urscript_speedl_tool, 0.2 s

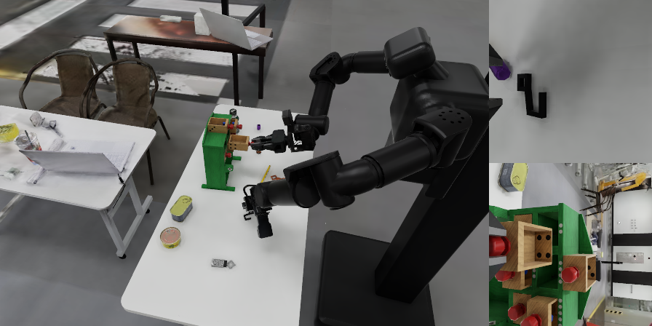R 44 821 975, -96 25 13, 13 0 99, 20. L 30 997 810, -15 82 55, -97 0 -25, 32. Camera 1042, 0 69 73, 100 0 0

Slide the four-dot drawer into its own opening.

speedl(in_tool([0.000, 0.063, 0.017, 0.00, 0.00, 0.00]), a=5) # right
rq_move(237) # right
speedl(in_tool([0.000, 0.000, 0.000, 0.00, 0.00, 0.00]), a=5) # left
rq_move(178) # left
